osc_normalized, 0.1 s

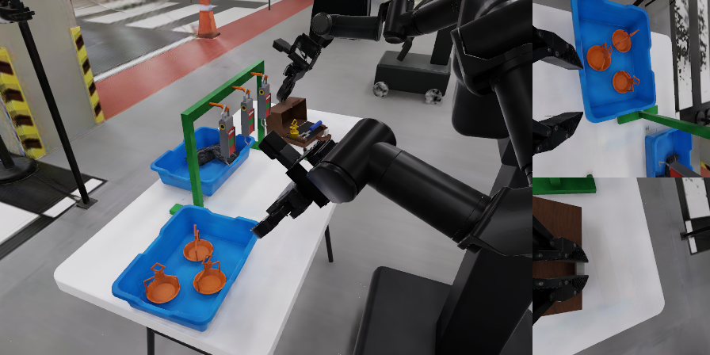R 624 -426 128, 43 -10 -90, -24 -97 -1, 20. L 370 352 162, 60 -6 -80, -9 -100 1, 66. Camera 114 933 721, 32 -76 -57, -92 -39 0

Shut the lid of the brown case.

[-0.081, 0.017, 0.046, -0.018, -0.034, -0.001, 0.68, 0.000, 0.000, 0.000, 0.000, 0.000, 0.000, -0.27]
